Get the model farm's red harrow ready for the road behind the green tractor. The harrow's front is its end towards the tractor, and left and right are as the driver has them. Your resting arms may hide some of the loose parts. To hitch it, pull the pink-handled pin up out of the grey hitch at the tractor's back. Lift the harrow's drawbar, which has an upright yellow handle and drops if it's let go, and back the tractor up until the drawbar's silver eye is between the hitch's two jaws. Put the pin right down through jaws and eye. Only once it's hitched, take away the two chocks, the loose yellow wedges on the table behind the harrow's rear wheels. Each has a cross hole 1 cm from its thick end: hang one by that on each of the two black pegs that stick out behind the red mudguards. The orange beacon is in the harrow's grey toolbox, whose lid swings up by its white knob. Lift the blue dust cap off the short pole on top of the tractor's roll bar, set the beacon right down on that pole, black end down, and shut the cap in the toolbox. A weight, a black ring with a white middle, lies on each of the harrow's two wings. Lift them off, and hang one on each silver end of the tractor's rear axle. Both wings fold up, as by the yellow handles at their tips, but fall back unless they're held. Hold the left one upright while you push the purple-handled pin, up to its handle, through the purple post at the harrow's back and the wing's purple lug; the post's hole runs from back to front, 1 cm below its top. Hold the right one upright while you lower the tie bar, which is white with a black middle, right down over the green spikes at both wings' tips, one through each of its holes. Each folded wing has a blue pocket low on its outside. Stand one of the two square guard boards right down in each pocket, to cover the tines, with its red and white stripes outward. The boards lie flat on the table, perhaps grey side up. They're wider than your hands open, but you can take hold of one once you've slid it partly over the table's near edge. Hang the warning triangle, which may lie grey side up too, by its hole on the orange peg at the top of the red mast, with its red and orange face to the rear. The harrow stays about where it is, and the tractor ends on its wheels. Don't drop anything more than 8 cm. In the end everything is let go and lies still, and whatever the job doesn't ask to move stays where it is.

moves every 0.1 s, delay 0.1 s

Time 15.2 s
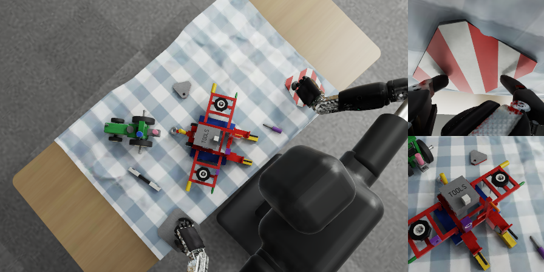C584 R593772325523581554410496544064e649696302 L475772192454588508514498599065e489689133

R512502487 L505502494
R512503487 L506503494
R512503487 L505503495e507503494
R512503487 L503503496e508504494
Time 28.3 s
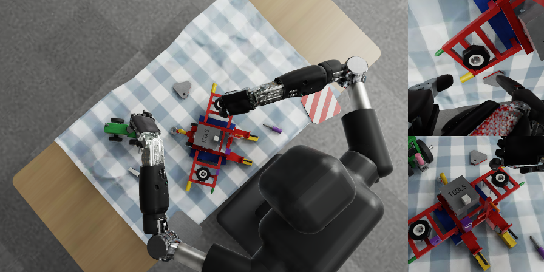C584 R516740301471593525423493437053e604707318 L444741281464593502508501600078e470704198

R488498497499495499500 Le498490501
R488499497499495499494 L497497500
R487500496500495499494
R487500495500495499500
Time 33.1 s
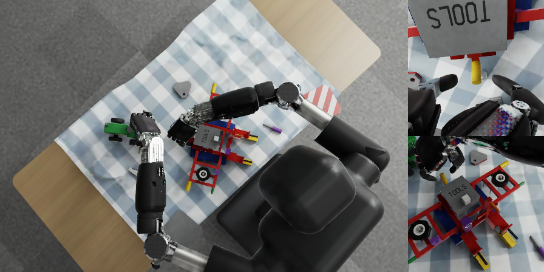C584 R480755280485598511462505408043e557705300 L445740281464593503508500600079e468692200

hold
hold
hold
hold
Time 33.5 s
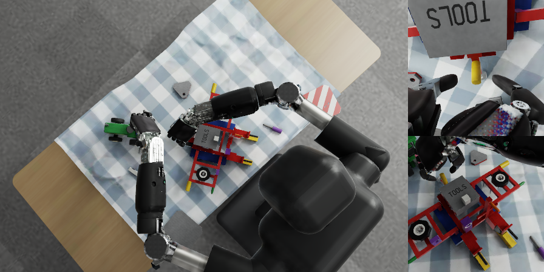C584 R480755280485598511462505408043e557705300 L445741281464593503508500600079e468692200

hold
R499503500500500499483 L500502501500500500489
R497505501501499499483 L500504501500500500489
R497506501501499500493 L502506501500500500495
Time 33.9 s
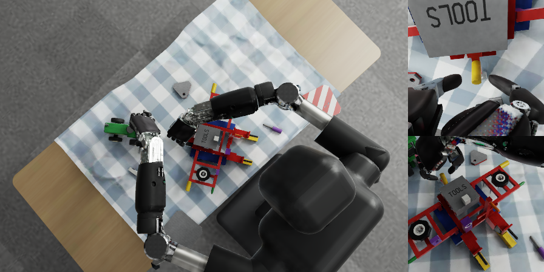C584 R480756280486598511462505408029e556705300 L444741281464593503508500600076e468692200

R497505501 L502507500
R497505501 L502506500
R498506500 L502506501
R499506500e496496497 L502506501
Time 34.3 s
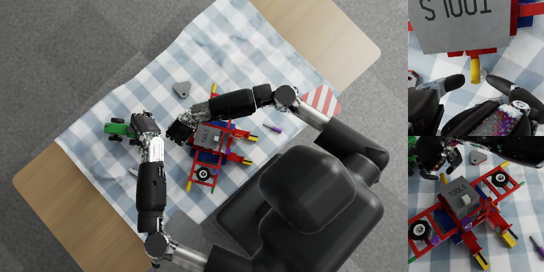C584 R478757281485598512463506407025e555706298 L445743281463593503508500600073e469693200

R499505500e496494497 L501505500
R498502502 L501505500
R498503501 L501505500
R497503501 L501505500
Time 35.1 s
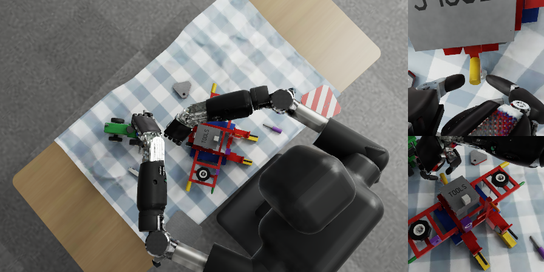C584 R477760282485598512463506407025e553705296 L444745281463593503508500600073e469695201

R499504501e495496496 L501505500
R499504501e496495496 L501505500
R499501501501500499477 L501504500500501500471
R499501500500500499477 L501503500500501500471
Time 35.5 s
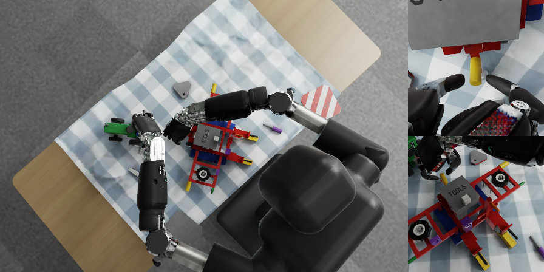C584 R476761282486598512463506407013e552704295 L444747281463593503508500600057e469695201

R500500500500500500491 L501502499499501500489
R500500499500500500491 L501502500499501499489
R500500499500500500491 L501502500500500499489
L502502500
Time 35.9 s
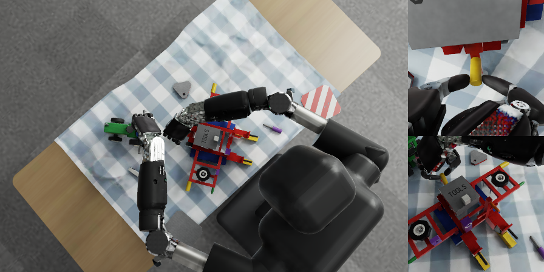C584 R476761282486598512463506407013e551704294 L444747281463593503509500600058e469695201

L502502500
hold
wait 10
L501500503500503500490
L502498506500505500490
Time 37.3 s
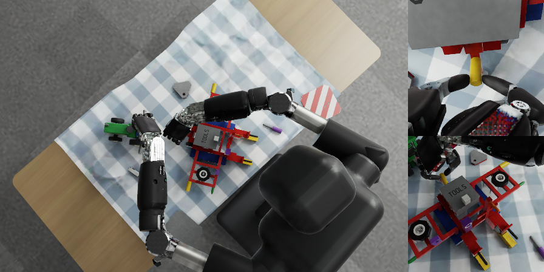C584 R476761282486598512463506407013e552704295 L444747281464593504510500600058e469695202

R501499500501500505491 L503498511500508500490
R501497500502500510491 L503498515500510500490
R502498501502500507491 L501498511500506500490
R503497502502500508491 L501498511500506500490
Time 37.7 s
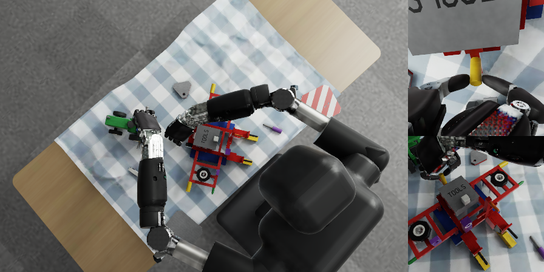C584 R476760281478597514463505407013e554703297 L445747285465593507519500598058e470695204

R503496502503500512491 L501499513500509500490
R503497502502500509491 L502499511500507501490
R504497502503501510491 L502500509500505501490
R504496502504501513491 L502502509500506500490
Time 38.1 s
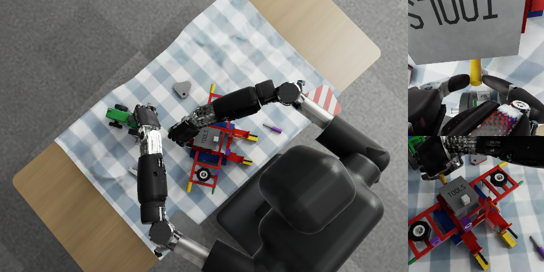C584 R477759281465592517462502407013e558702302 L445747289465593510528500596058e471696207

R505496502503500514491 L502502506500504500490
R505496502503500513491 L502501503
R503498502502501507491 L507501501
R502500503 L510501499
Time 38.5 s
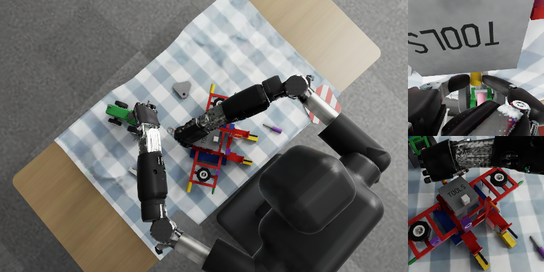C584 R478757280448583521462499408013e563702306 L445747291465593511531500595058e471696208

R501500503 L509501498
R501500503 L506501497
R501500503 L506501497
R501501503 L506501497
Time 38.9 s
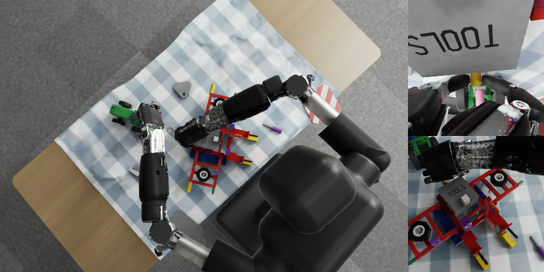C584 R478757280448583521462499408013e563702306 L448747290465593512532500595058e471696207

R501501503 L505501498
R501500503 L504501498
R500500503 L504501498
R500501502 L504501498
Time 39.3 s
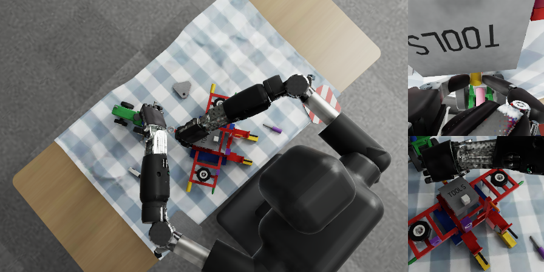C584 R478757281448583521462499408013e563702306 L450747290465593512532500595058e471696206

L504501498
L504501498
L504501498
L504501498
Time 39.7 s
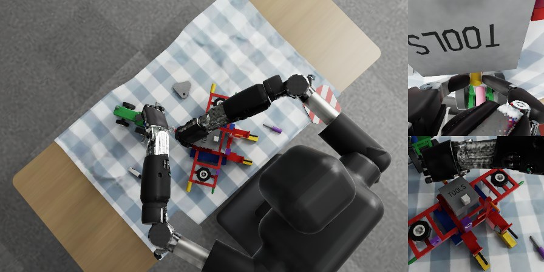C584 R478757281448583521462499408013e564702306 L452747289465593512532500595058e470695205

L504501498
L504501498
L504501498
L504501498
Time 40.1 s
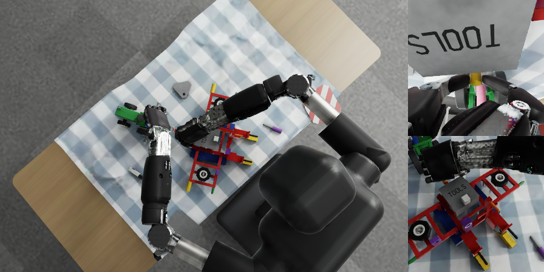C584 R478757281448583521461499408013e564702306 L453747288465593512532500595058e470695204

L504501498
L502501499
hold
hold
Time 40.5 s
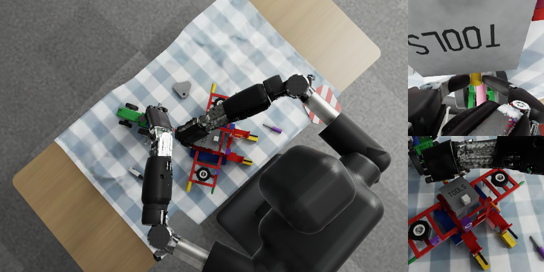C584 R478757281448583521461499408013e564702306 L454747288465593512532500595058e470695204

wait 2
R500500500500499500520
R500500500500499500520
R500500499500500500514
R499497497499500500505
R499497497
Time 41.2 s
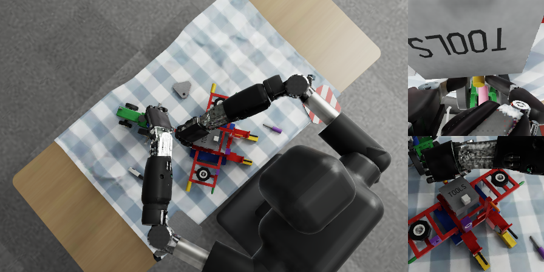C584 R479758282448583522461500408021e564702306 L454747288465593512532500595058e470695204

R499498498
R500499498
R502493498
R505488499
R506486500
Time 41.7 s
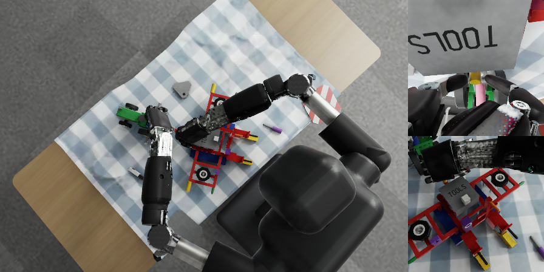C584 R479756281448583521462500408022e564702307 L454747288465593512532500595058e470695204

R505490500
R506490501499502501507
R508489503497504502507
R508488504497504502505
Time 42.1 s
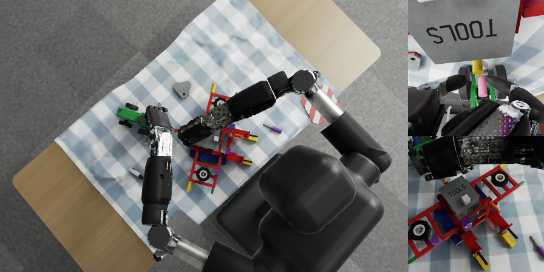C584 R482750281447582521459497409024e568699309 L454747288465593512532500595058e470695204

R508490504497504502500
R508490504494507504508
R509490504492510505508
R508493504494509503506
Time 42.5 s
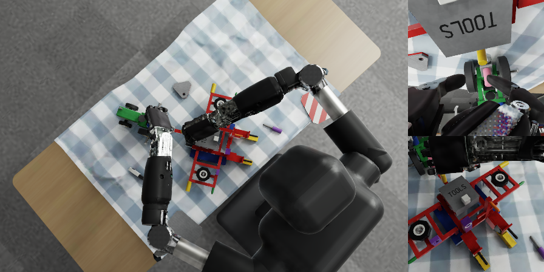C584 R485746282445581520452489413027e572698312 L454747288465593512532500595058e470695204

R508493504494509503508
R508491505492511505508
R507494504494508504506
R507495503494508503508
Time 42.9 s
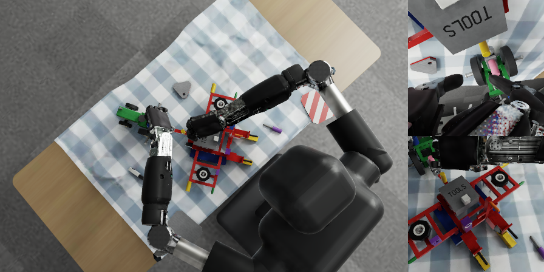C584 R487743284443580520442478421032e577699314 L454747288465593512532500595058e470695204

R508492504491511505508
R506495504494507503506
R507495504494508503508
R509492505491512505508
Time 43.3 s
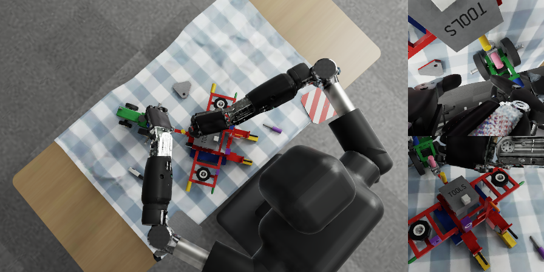C584 R490740285441578519435467432038e582701316 L454747288465593512532500595058e470695204

R506495504494507503506
R502500501
hold
hold
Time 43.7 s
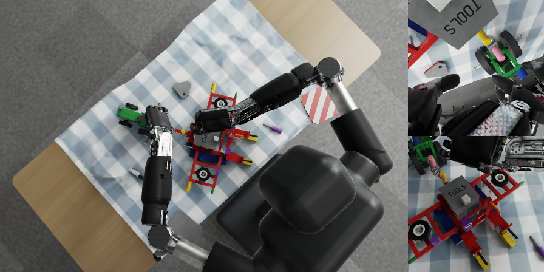C584 R492738286439577519431461439041e585702316 L454747288465593512532500595058e470695204

R501501500e502502500
R503502501497501500500e505506501
R506503502493502501500e510512501
R509504505489503502500e516518501
R512504508487504502500e521523500
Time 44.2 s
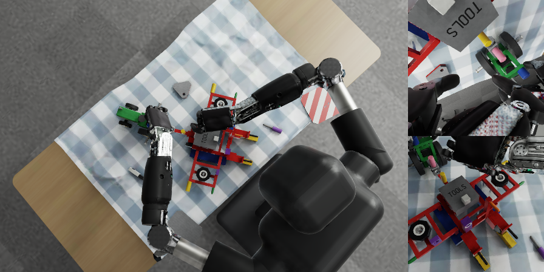C584 R493739287439578514430456444041e588705317 L454747288465593512532500595058e470695204

R514504512486505503500e526525499
R517504518485507504500e531526497
R522505524484509504500e536526495
R526505530485510505500e540525492
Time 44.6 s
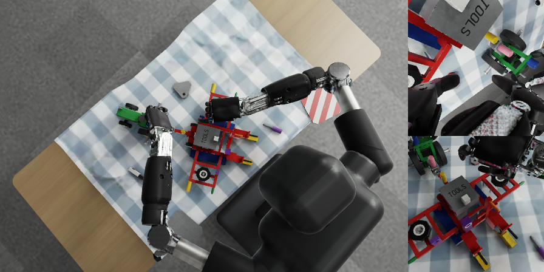C584 R499740292435576503429442460041e599715316 L454747288465593512532500595058e470695204

R530505536487512505500e542522490
R535505540489513504500e544518487
R540505542491513504500e545513485
R543504544494514504500e545508484
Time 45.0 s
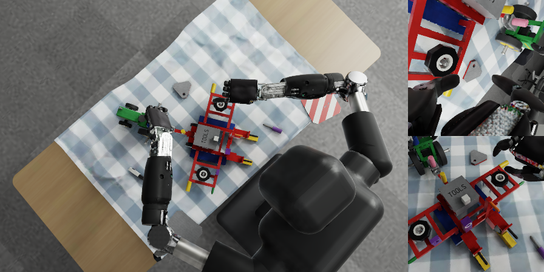C584 R512742307430572501429431484041e616724311 L454747288465593512532500595058e470695204

R546503543496514503500e543503483
R547502540498513502500e540499482
R547500537500512501500e537495483
R545498532501510500500e533492484
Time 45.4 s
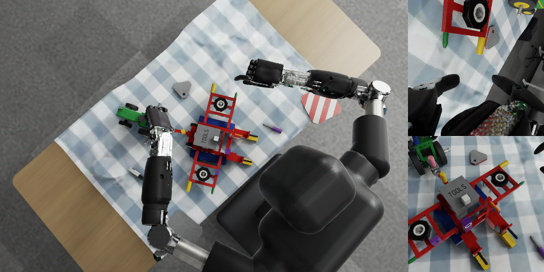C584 R531743325428569511431428501041e633725304 L454747288465593512532500595058e470695204

R540497527502509500500e528491485
R535496522503507500500e523491487
R528496516503505499500e518491490
R520497512502504499500e512493493
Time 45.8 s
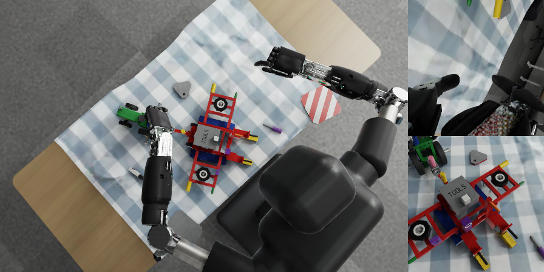C584 R546741335430568521432427507041e644722299 L454747288465593512532500595058e470695204

R512498506e507495496
R505499502e503498498
hold
hold
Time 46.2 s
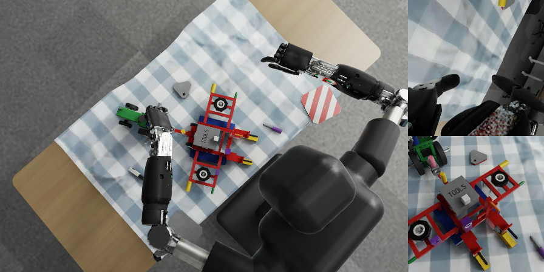C584 R551741338431568524431428508041e647720297 L454747288465593512532500595058e470695204

hold
hold
L500501499500500500520
L500501499500500500520
L500501499500500500511
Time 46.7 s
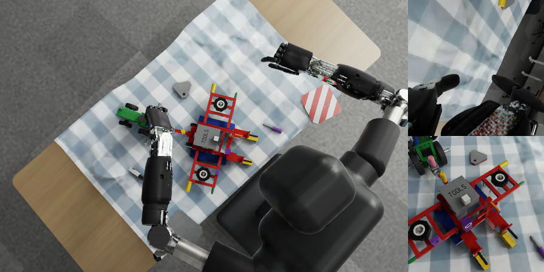C584 R551741338431568524431428508041e647720297 L454747288465593511532500595062e470695204

L499498501500500500505
L499498501
L500498501
hold
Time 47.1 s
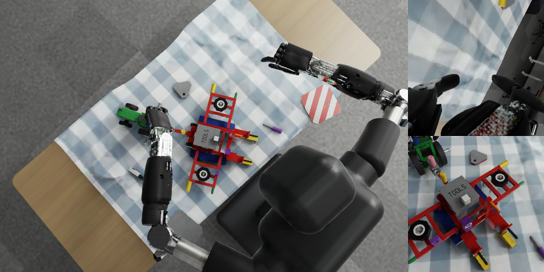C584 R551741338431568524431428508041e647720297 L454747288466593511532501595067e470695204

L496494504
L491490506
L490483507501499500500
L491477507502498500500
L507481497503497501488
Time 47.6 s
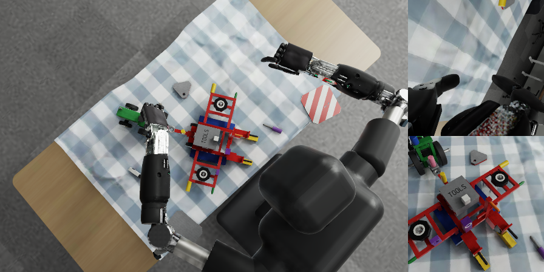C584 R551741338431568524431428508041e647720297 L451742290466593512531500595067e470694205

L522489486503497502488
L525495484502498502495
L521510488500500502492
L520522491499502501491
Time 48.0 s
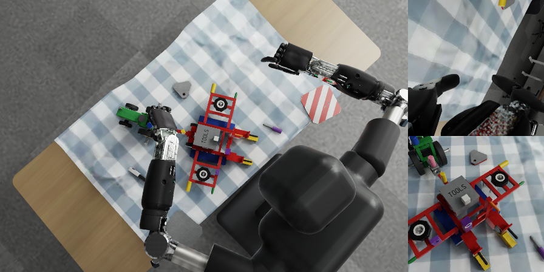C584 R551741338431568524431428508041e647720297 L459738286463592514528496596059e469691201

L520525492498503501500
L513515495
L508514497499501500494
L507516499499501500494
